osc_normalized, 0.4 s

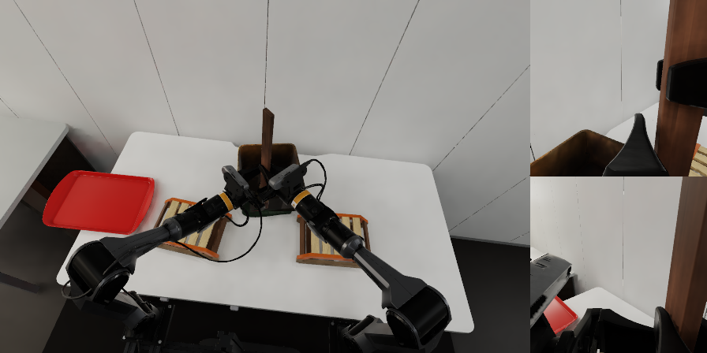R 359 -4 401, 72 69 -2, 69 -72 0, 10. L 355 -9 358, 69 -73 1, -73 -69 1, 55. Camera -87 -25 1022, 56 2 -83, 9 -100 3

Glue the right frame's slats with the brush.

[0.001, -0.001, 0.002, 0.002, -0.003, -0.003, 1.00, 0.018, -0.017, -0.003, 0.000, 0.000, 0.000, -0.11]
